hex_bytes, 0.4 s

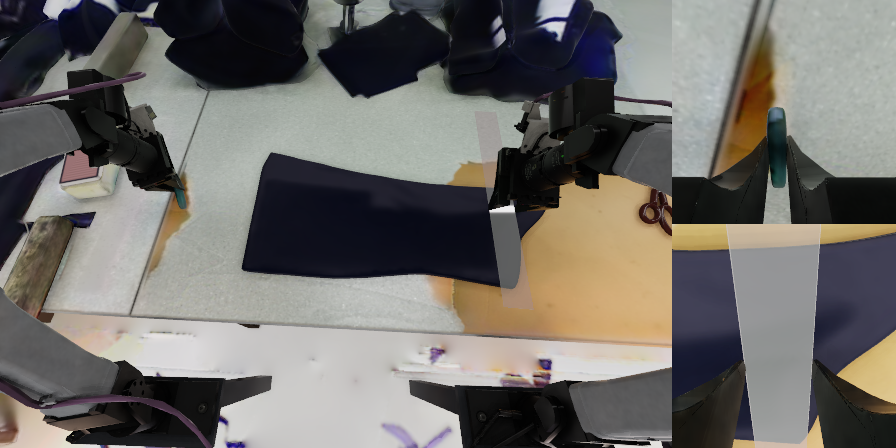R 328 502 285, 2 93 36, 99 2 -10, 49. L -353 521 349, 1 92 38, 95 -14 29, 12. Camera 568, -1 90 44, 100 1 0

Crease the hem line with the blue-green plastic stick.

7BA5B37F37FC7F37E1EAB83B91F7FB70B90E8EBFFF
